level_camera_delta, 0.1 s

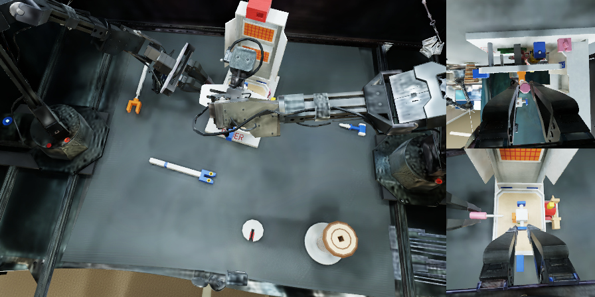R 49 651 400, 20 74 64, 96 -3 -27, 13. L -30 709 467, 82 50 -29, 33 0 94, 13. Camera 802, 1 93 38, 100 -1 0

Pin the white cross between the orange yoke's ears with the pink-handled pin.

R498510509504503500487 L500500500500500500487
